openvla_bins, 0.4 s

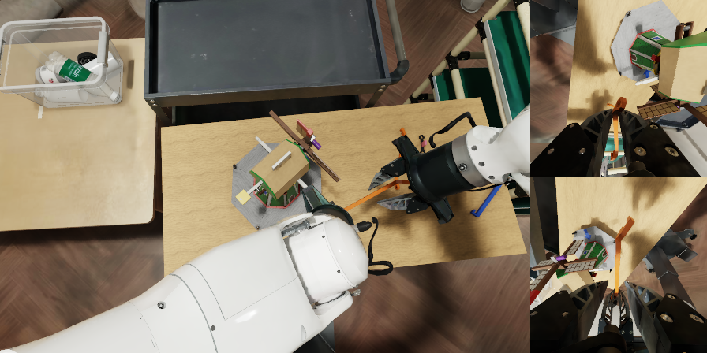R 202 33 547, -47 32 83, 47 88 -7, 25. L 133 74 578, 30 -11 95, -47 -88 5, 7. Camera 861, 0 -24 -97

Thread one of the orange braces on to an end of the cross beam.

132 125 121 128 128 128 88 128 128 128 128 128 128 0
